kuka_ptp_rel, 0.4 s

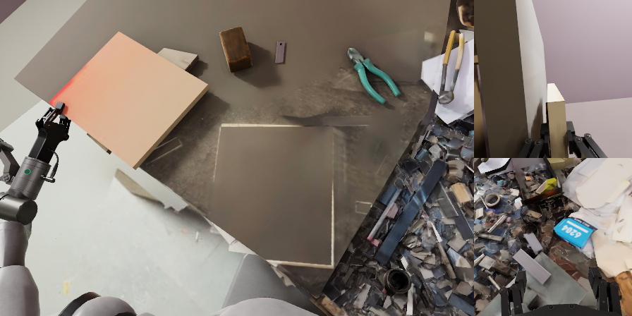R joints -46 61 64 -87 35 30 71, 360 -537 139, 71 40 -58, 48 -88 -2, 72. L joints 40 41 -47 -68 -131 42 -25, 310 681 32, 99 12 1, -1 -2 100, 19. Camera 137 51 702, 28 24 -93, 38 -92 -13

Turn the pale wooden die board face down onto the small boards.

L: PTP_REL {A1 -0.09, A2 0.06, A3 -0.11, A4 0.09, A5 0.12, A6 0.24, A7 0.11}
L: GRIP(31.9)
